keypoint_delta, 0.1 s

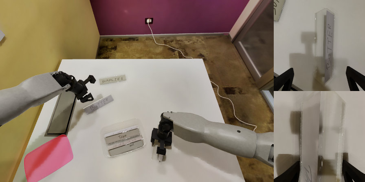R 121 818 150, -7 94 -33, -98 0 21, 62. L -296 699 410, 28 94 19, 56 0 -83, 79. Base. Head 0 58. Camera 838, -1 85 53, 100 1 0

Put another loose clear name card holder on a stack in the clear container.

R505466493497498497505499495 L500500500502501496497501503 B500500500
